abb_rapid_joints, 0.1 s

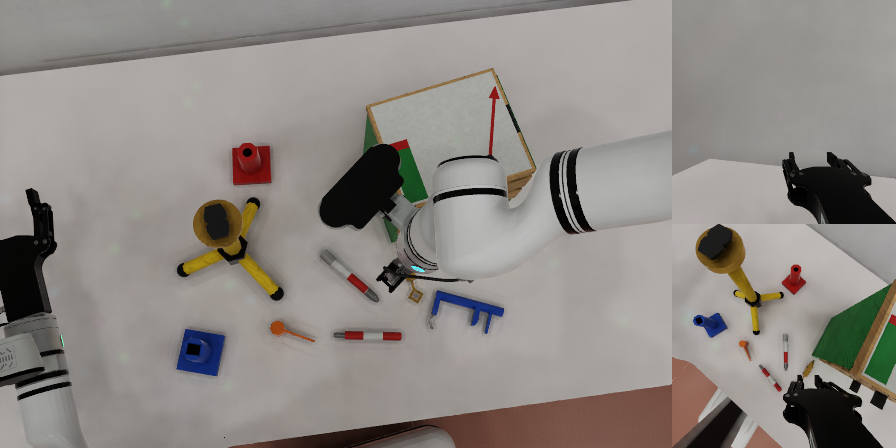R joints 83 82 8 88 87 -48 -136, 322 -106 105, 10 3 -99, 56 -83 3, 26. L joints -23 -119 159 6 -88 72 -7, 485 344 152, 99 9 4, 9 -100 1, 62. Camera 171 13 935, 25 -6 -97, -23 -97 0
T_ROB_R: MoveAbsJ [83.2,81.6,7.6,88.0,86.9,-48.2,-135.9], vmax, fine, tool0;
T_ROB_R: g_MoveTo 25.6;
T_ROB_L: MoveAbsJ [-22.9,-118.9,159.1,5.6,-88.2,72.5,-7.3], vmax, fine, tool0;
T_ROB_L: g_MoveTo 62.0;

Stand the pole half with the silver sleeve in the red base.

T_ROB_R: MoveAbsJ [83.3,89.7,8.2,77.2,91.4,-50.0,-141.5], vmax, fine, tool0;
T_ROB_R: g_MoveTo 25.5;
